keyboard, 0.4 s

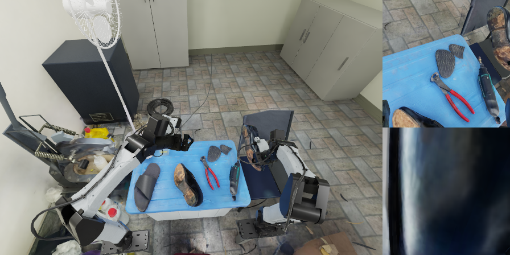R 343 791 435, -15 94 30, 97 7 24, 44. L -53 582 429, 53 64 56, 84 -34 -42, 98. Camera 1090, -1 76 65, 100 2 0

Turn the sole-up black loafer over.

R> a101 r45 w5 i17 q16 j9 x44 L> d58 f9 w10 k1 e3 l3
